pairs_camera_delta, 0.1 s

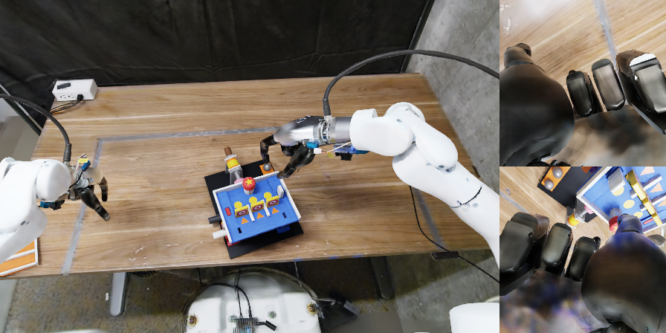R 59 3 746, -31 70 65, 51 70 -50, 39, tips -20 -141 240, -20 -191 241, 3 -143 142, 23 -147 143, 40 -148 124. L -377 109 811, -2 81 59, -44 -54 72, 65, tips -51 131 235, -51 206 234, -19 151 138, 1 153 133, 18 163 120. Camera 875, 0 -55 -83

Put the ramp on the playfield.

R: position x=+2 y=+4 z=-3 rotation rx=+1.6 ry=+2.9 rz=-0.7 grip=+1 middle middle_x=+0 middle_y=+0 middle_z=+0 ring ring_x=+0 ring_y=+0 ring_z=+0 | L: position x=-21 y=+10 z=+3 rotation rx=+0.2 ry=-1.7 rz=+1.7 grip=+3 thumb thumb_x=+0 thumb_y=+0 thumb_z=+0 index index_x=+0 index_y=-1 index_z=+0 middle middle_x=+0 middle_y=+0 middle_z=+0
